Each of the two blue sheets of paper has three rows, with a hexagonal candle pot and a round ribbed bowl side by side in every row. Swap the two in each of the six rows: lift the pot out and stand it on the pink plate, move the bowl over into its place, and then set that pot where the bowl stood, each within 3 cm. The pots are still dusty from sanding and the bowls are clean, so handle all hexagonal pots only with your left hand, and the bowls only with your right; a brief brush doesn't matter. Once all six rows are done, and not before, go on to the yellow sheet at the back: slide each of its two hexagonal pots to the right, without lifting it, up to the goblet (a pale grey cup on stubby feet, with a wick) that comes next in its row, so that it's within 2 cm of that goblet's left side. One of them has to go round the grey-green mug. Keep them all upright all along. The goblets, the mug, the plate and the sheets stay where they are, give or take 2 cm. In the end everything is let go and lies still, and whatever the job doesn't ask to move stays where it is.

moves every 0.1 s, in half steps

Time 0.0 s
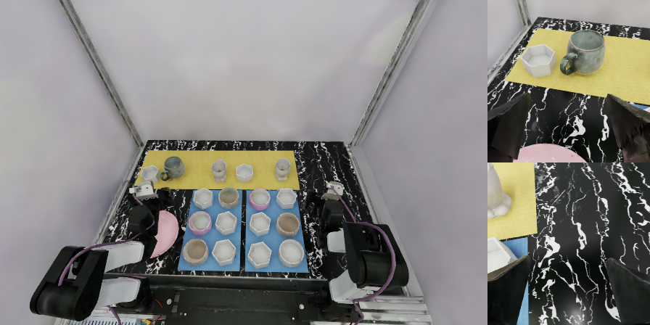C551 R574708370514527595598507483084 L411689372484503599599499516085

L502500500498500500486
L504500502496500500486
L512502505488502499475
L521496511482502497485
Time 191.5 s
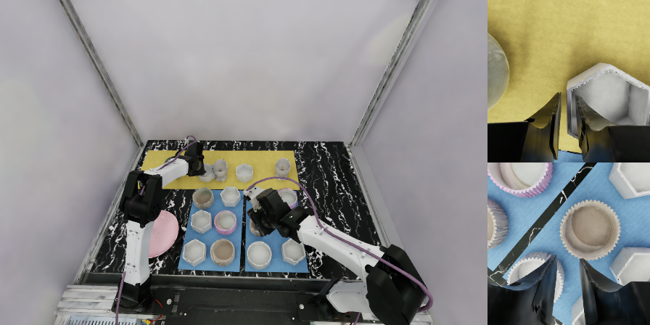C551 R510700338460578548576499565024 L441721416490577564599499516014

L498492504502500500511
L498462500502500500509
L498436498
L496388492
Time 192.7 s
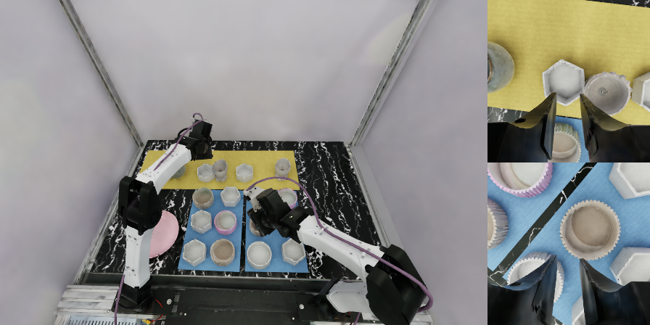C551 R510700338460578548576499565024 L459686416495569572600500507024

L691500522535512518500
L653562519529504521500
L619584527527498519500
L565564531525494513500
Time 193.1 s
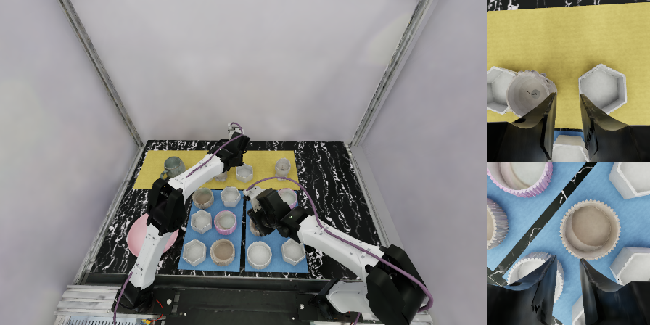C551 R510700338460578548576499565024 L487696414497561579600509497024

L526532537522492505500
L500524536520490501500
L491544530516492499500
L489558521510492504500
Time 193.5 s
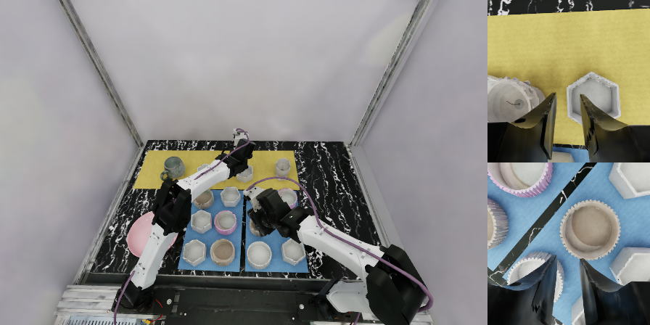C551 R510700338460578548576499565024 L490702416496556583600509499024

L489552517506494504500
L493524520508494502500
L493512518508496502500
L491512514506496504500
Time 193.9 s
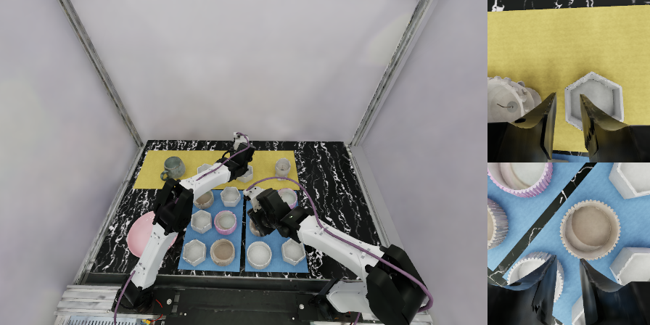C551 R510700338460578548576499565024 L490705417496555584600508499024

L489514513504496504500
L486514511502496506500
L486512511502494506500
L486514509502496506500
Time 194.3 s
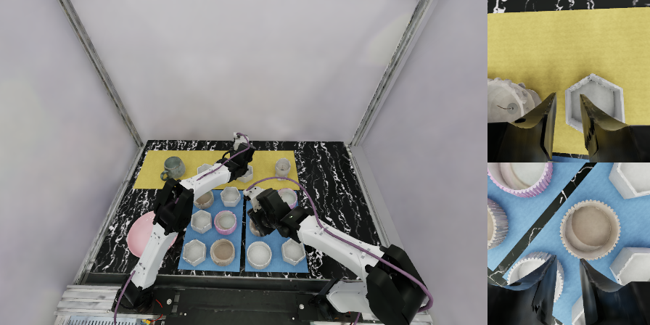C551 R510700338460578548576499565024 L490705417495554584600509500024

L488514509
L492506506
L496500504
hold
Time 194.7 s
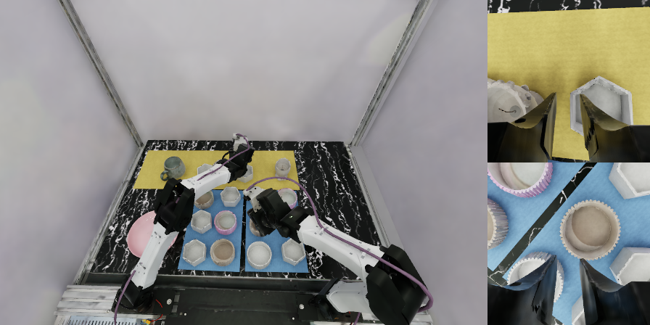C551 R510700338460578548576499565024 L488707418493553584599511501024

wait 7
L502508498502500496500
L502514498502500494500
L500538498505500488500
L500556498509500482500
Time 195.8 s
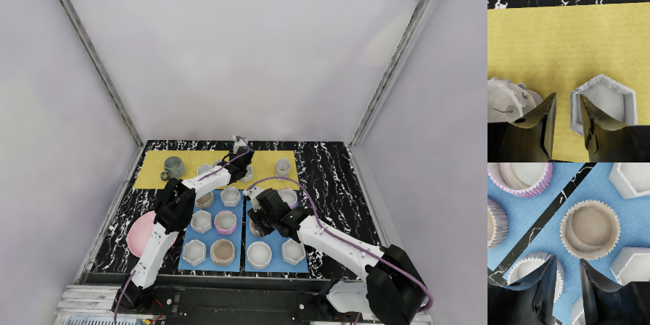C551 R510700338460578548576499565024 L488709418493553585599511502024

L502548500511502479500
L506522506513502477500
L508496510509502480500
L506494504503502486500
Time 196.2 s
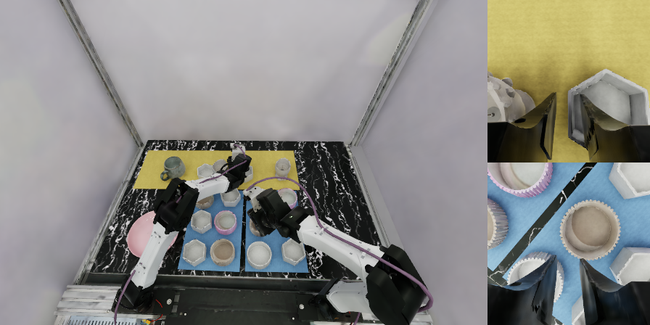C551 R510700338460578548576499565024 L488718418496549587600505502024

L504492500500502490500
L504492498500500492500
L502490498500500492500
L502490498500500492500
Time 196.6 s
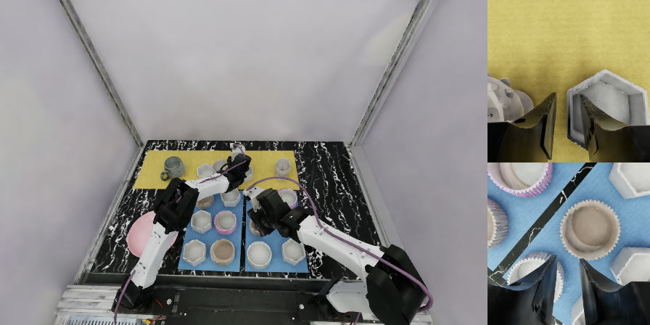C551 R510700338460578548576499565024 L488718418497549587600503502024

L502492498500500494500
L500490498
L500490496
L500490496
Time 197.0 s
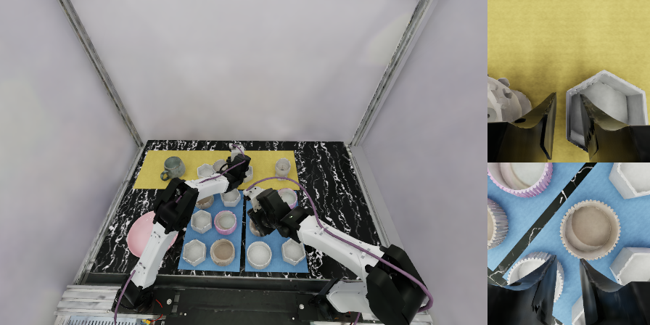C551 R510700338460578548576499565024 L488718418498549587600501502024

L500490496
L500490498
L500490500
L500490500
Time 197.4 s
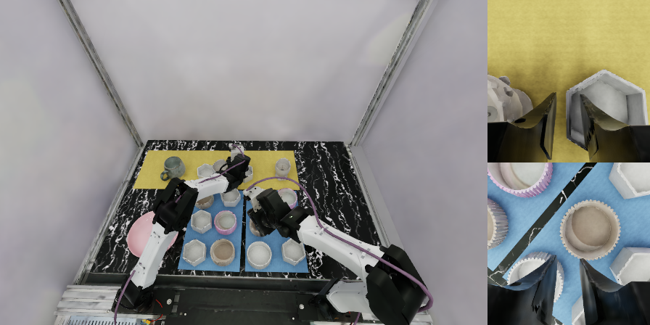C551 R510700338460578548576499565024 L488718418498550587600501502024

L500492500
L500492502
L502492502
L502494502
L502494502
L502494502
L502496502
L502496502
L502496502
L502496502
L502496502
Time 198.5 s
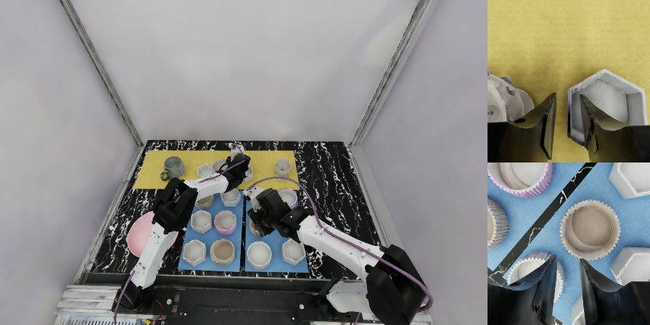C551 R510700338460578548576499565024 L488717417498550587600501502024

L502496502502500498476
L502500502502500498476
L502500502502500498485
L500504502
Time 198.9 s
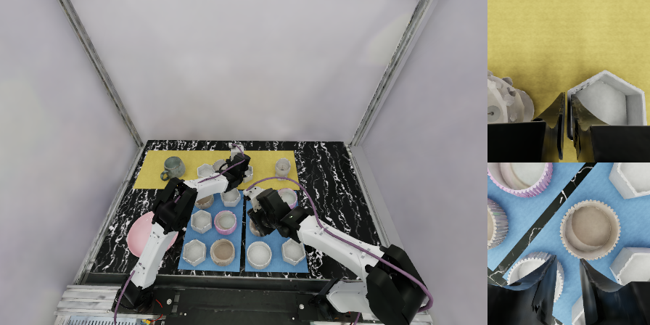C551 R510700338460578548576499565024 L488717418498549587600500502004

L500504502
L500504500
L500514500
L500518502
L502530502498502500497
L502544502494502500497
L512552501494504500497
L520558503494508500497
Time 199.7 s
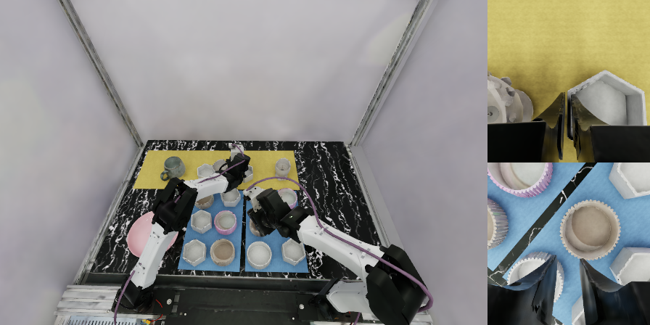C551 R510700338460578548576499565024 L488717418499549587600500501004

L538560506492514500497
L554560508492522502497
L574560505492528504497
L582562500490534506497
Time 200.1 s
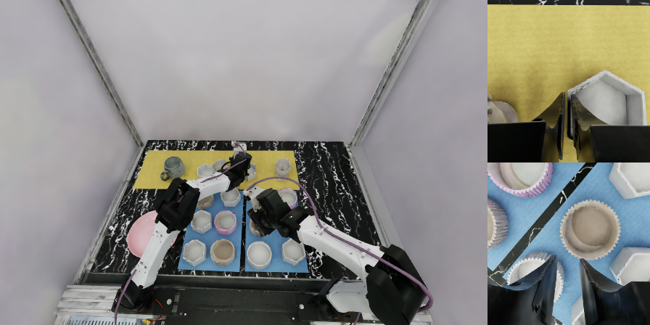C551 R510700338460578548576499565024 L493717421504548588600497497004

L592564494490536508497
L591568486488538509497
L577572481488534511497
L561576479486528511497
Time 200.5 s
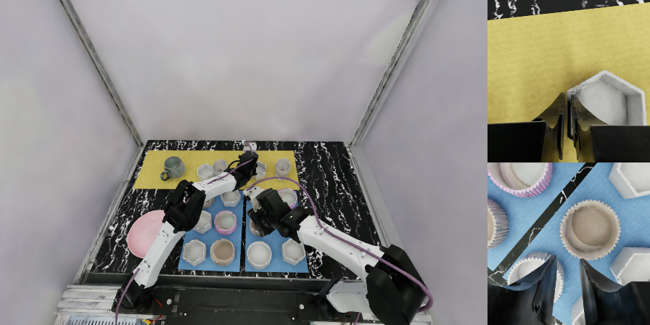C551 R510700338460578548576499565024 L506717422518546587598496482004

L549576480486524511497
L543576480486520511497
L537580478486520511497
L531580477487516513497
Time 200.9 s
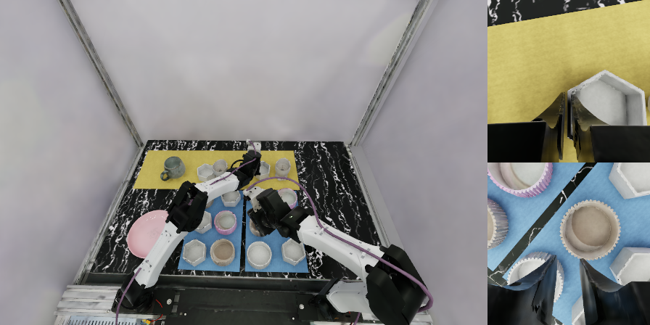C551 R510700338460578548576499565024 L511716423523545586597497476004

L529580475487516513497
L529584475487516513497
L531586473484516511497
L527586473484514511497
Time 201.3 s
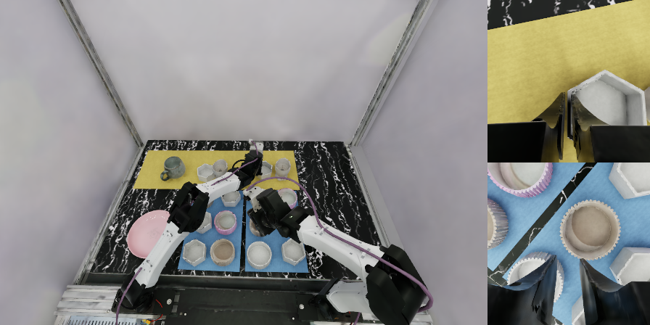C551 R510700338460578548576499565024 L513716423526545586596497473004

L523586473484514511497
L519586473485512513497
L515586473485512513497
L515586473485510513497
